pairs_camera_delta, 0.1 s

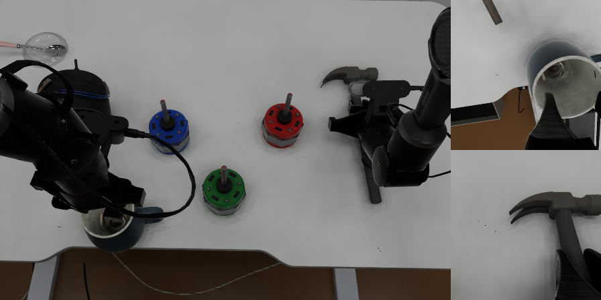R 255 -83 794, -3 -50 86, 100 -2 2, 20. L -176 82 599, 0 46 89, 99 15 -8, 45. Camera 685, 1 -45 -89

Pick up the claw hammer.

R: position x=+1 y=-7 z=-13 rotation rx=+0.4 ry=+0.2 rz=+0.4 grip=-20 | L: position x=+1 y=-4 z=-7 rotation rx=+0.0 ry=-0.2 rz=-0.2 grip=+1
